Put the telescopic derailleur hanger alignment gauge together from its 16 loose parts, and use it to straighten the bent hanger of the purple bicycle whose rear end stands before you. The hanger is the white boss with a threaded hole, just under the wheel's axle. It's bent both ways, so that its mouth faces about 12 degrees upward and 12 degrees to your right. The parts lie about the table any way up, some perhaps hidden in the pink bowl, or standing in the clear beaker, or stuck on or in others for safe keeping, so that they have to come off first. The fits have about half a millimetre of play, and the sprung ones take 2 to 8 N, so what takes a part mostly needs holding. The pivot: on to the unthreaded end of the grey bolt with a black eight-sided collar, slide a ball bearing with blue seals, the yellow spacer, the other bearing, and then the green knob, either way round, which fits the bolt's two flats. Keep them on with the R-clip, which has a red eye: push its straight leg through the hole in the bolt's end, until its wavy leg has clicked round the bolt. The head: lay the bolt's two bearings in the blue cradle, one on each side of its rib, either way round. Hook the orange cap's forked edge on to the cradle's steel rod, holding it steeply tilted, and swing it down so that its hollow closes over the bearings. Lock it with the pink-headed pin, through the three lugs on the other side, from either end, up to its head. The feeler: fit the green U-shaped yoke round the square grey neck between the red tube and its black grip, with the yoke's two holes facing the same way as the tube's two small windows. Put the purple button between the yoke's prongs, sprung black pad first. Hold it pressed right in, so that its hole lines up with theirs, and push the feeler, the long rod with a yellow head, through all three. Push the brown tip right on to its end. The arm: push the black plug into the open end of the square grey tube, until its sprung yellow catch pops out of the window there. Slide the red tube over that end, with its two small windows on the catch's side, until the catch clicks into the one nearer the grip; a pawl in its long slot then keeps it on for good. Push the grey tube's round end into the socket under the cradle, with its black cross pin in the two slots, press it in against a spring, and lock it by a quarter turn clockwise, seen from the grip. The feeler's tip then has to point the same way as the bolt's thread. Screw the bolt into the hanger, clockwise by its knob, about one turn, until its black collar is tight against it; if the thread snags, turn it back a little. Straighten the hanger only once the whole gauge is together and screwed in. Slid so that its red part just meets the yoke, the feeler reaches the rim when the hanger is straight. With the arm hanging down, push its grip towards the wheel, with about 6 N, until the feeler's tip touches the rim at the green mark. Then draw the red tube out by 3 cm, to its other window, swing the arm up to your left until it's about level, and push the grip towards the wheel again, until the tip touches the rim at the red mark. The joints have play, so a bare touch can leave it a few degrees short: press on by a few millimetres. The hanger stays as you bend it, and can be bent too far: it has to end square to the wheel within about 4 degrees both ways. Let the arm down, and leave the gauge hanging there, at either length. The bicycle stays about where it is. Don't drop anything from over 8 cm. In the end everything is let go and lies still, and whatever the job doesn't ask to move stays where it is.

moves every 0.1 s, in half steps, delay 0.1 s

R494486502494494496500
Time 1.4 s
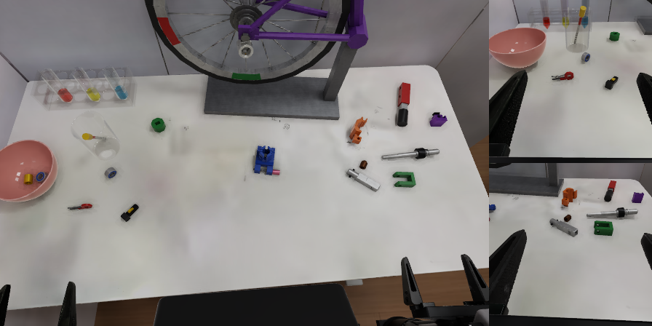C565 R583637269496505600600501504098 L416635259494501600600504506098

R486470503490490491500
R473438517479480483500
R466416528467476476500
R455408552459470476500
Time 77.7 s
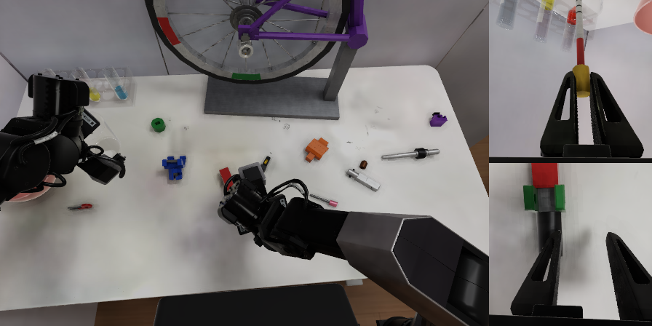C565 R509665304485585551595498531038 L418623328459567562429519432014

R637488561512516505507 L528450469496494466490
R641490561512516505505 L534494464489488447490
R639490561512516505506 L538534458479486435490
R643492560512518505500 L538550456478484429490
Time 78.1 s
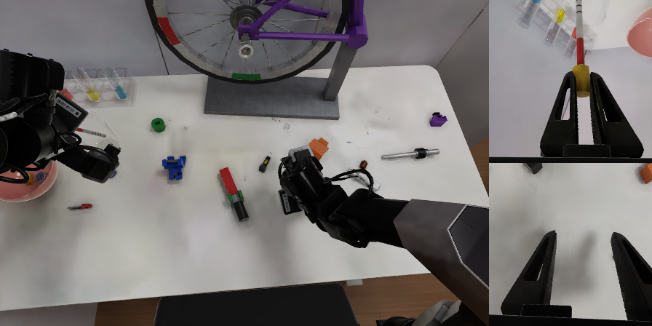C565 R532664315486580558596498527047 L425616321479580556441535427014

R643494560512518505507 L536554454478484427490
R645496560512518503505 L537558452478484427490
R647498560510518503507 L537556452478482427490
R647502558510518503505 L537558450476482429490
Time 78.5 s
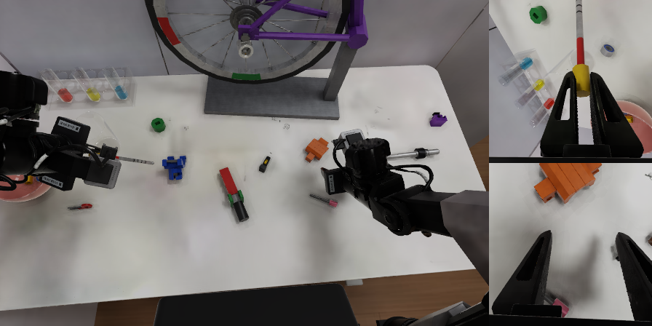C565 R557664326488575565598498521055 L435628313522589540472545416014

R649504560510520501505 L535560450476482429490
R647508558508520500500 L537560450476484427490
R647510556508518502500 L537564450476484427490
R647506558510518503500 L537568450474484427490
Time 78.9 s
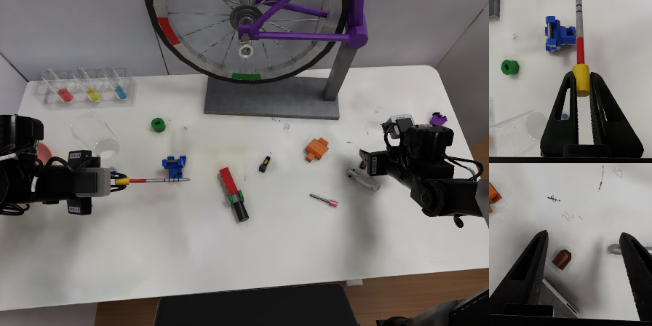C565 R582663337492570571599498513060 L444639305564571531504536407014

R649510554508518502500 L539568448474484427490
R646514552506516502500 L539568448474484429490
R644516552506516502500 L535562452477490441490
R642516551506514502500 L532550456481492449490
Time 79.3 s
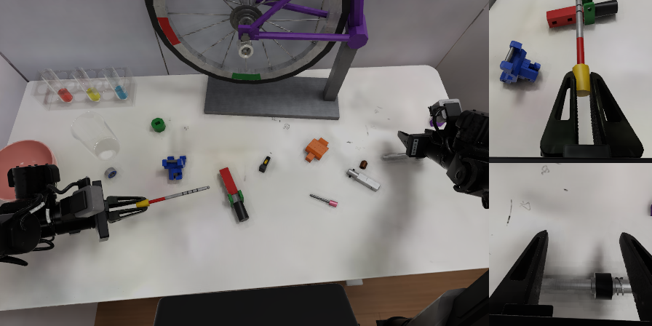C565 R607662348496564577600499506060 L451650297588537530527512405014

R616518540504512502500 L524534467488496467490
R591518529504510502500 L515520475493498480490
R547516512 L509510482496502492490
R520512503 L504502492
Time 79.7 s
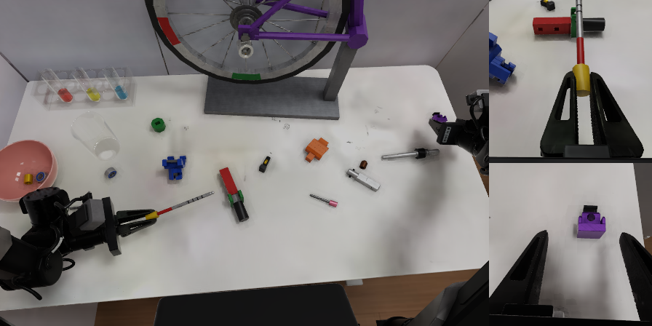C565 R627663355501560580600500499060 L454656293593522531532499405014

R504506500 L502498498
L502496500
L502496500
L502496500
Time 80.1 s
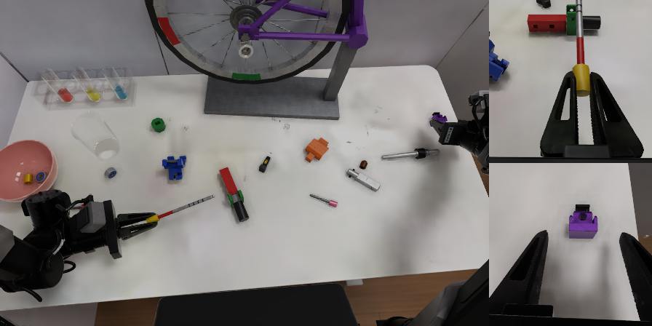C565 R628664356501560580600500498060 L454656292593522530531498405014

hold
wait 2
R500512506500500500484
R499522514500502500484
R499522510500502500491
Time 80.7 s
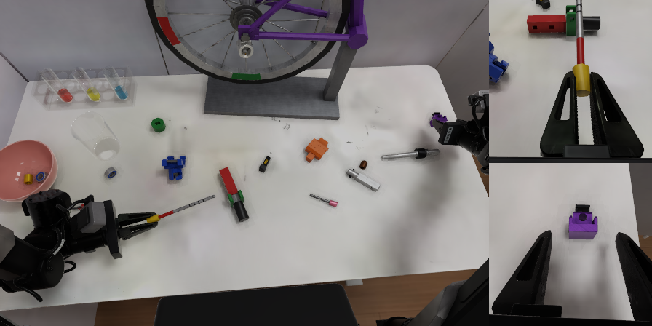C565 R628665356501560580600500498050 L455656292593522530531498405015

R497522510
R499520510
R499522510
R499518510
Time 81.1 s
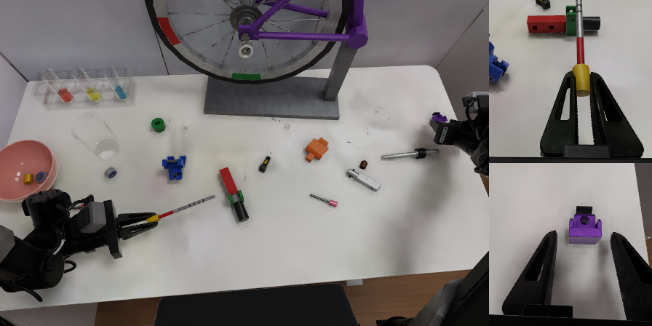C565 R628668358501560580600500499045 L455656292593522530531498405015

R500514508
R499512510
R501510512
R501510510
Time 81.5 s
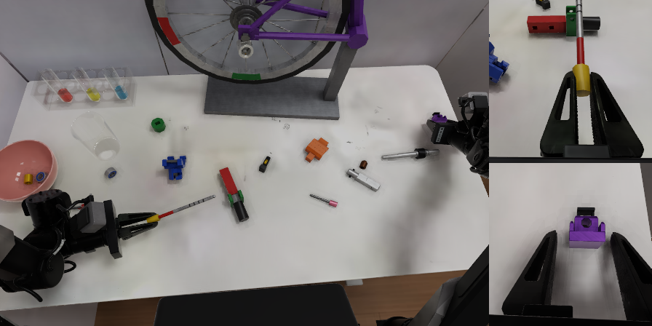C565 R628671360501560580600500499045 L455656292593522530531498405015

R500508506
R500504502
R500500502500500500460
R500498502500500500460
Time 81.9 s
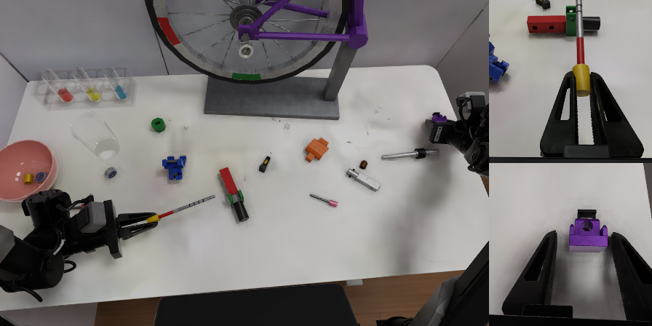C565 R628672361501560580600500499038 L455656292593522530531498405015

R500500502500500500470
R500500500500500500474
R500500500500500500474
R500500500500500500474
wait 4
R500484500
R502468498
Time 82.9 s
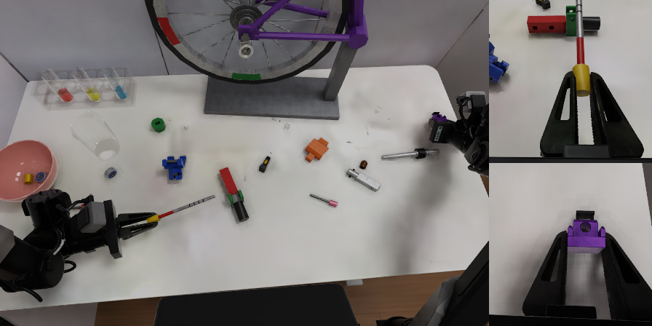C565 R628672361501561580600500499027 L455656292593522530531498405015

R490448493498504502490
R478428493496506504490
R439434483487512509490
R405450469481516515490
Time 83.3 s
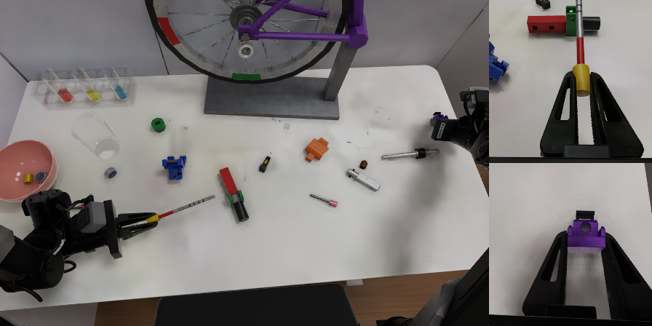C565 R625667358502566575600505493027 L455656292593522530531498405015

R374462459475516521490
R364464455471518523490
R358464455471518523490
R358464457471518523490
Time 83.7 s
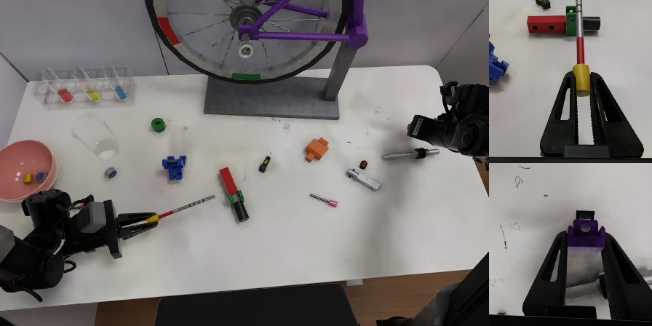C565 R604663349502582558595517473027 L455656292593522530531498405015

R358470457471516523490
R360478455469516522490
R360480453467516524490
R358482455467516526490
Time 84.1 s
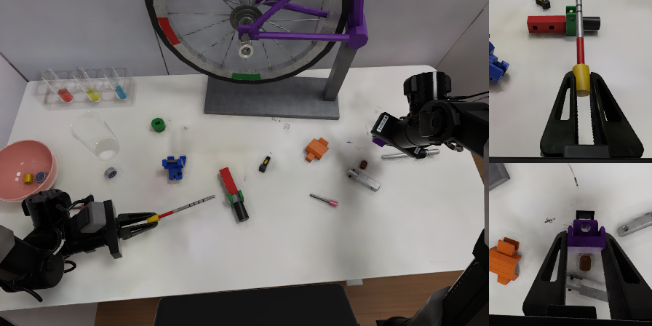C565 R578659339495592538584524452027 L455656292593522530531498405015

R360484453469518526490
R360490451465518524490
R360490449465516524490
R360492451467516524490
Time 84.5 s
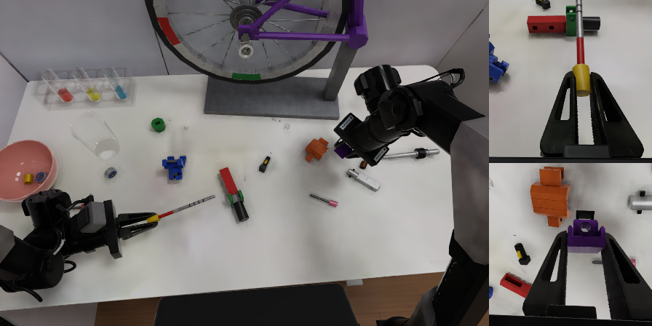C565 R553654329481597517569526432027 L455656292593522530531498405015

R365494447465518524490
R365492447465518526490
R365494447465518526490
R367494445465518524490
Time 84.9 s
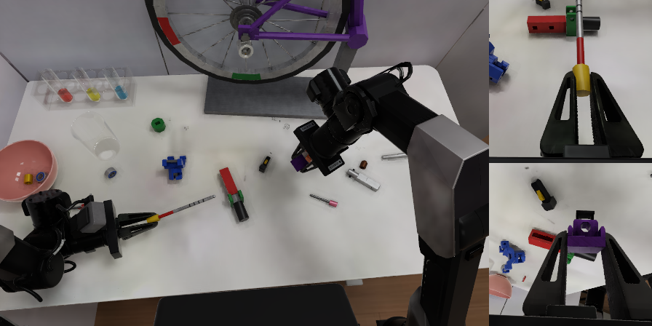C565 R527652319464593499551518416027 L455656292593522530531499405015

R369494445465518524490
R369492447467518524490
R396500459475512519490
R422508464483506515490
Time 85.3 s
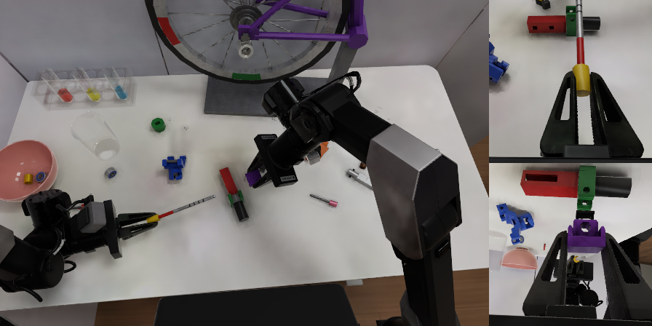C565 R502649310447583484534504406027 L455656292593522530531499405015

R459526480490504507490
R487540489
R500536496
R504526498
